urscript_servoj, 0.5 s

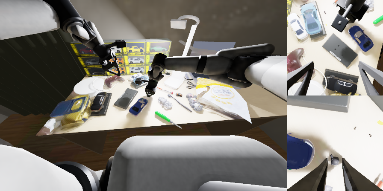R joints -73 22 -71 -96 49 70 -26, 468 22 14, 4 17 -99, 96 -28 -1, 28. L joints -87 72 -64 -109 40 41 -68, 468 201 204, 12 -41 -91, -95 -31 1, 89. Torso joints 440. Base. Camera 65 61 419, 70 0 -72, 0 -100 0
servoj([-1.2761, 0.3827, -1.2414, -1.6822, 0.8515, 1.2199, -0.4606]) # right
rq_move(175) # right
servoj([-1.5145, 1.2594, -1.1169, -1.9007, 0.6970, 0.7176, -1.1819]) # left
rq_move(2) # left
set_torso([0.440])
set_base([0.000, 0.000, 0.0000])

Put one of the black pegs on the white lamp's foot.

servoj([-1.3065, 0.3806, -1.2576, -1.6723, 0.9031, 1.2034, -0.4473]) # right
rq_move(234) # right
set_base([0.000, 0.000, -0.0001])
